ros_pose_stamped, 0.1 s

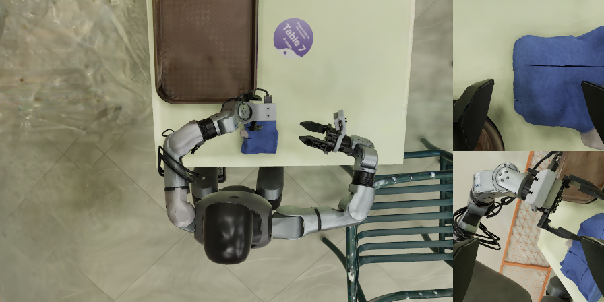R 216 -187 170, 25 96 -7, 26 -14 -95, 82. L 244 -70 43, -15 -47 -87, -98 -3 19, 75. Camera 439 -4 1361, -23 3 -97, 2 -100 -3
right_pose: {position: {x: 0.2156, y: -0.1871, z: 0.1699}, orientation: {x: -0.733, y: -0.015, z: -0.186, w: 0.654}}
right_gripper: {position: 0.0818}
left_pose: {position: {x: 0.2441, y: -0.0697, z: 0.0426}, orientation: {x: 0.710, y: -0.656, z: 0.105, w: 0.231}}
left_gripper: {position: 0.0749}

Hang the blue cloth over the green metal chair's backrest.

right_pose: {position: {x: 0.2155, y: -0.1872, z: 0.1700}, orientation: {x: -0.733, y: -0.014, z: -0.186, w: 0.654}}
left_pose: {position: {x: 0.2435, y: -0.0697, z: 0.0366}, orientation: {x: 0.711, y: -0.655, z: 0.102, w: 0.233}}
left_gripper: {position: 0.0741}
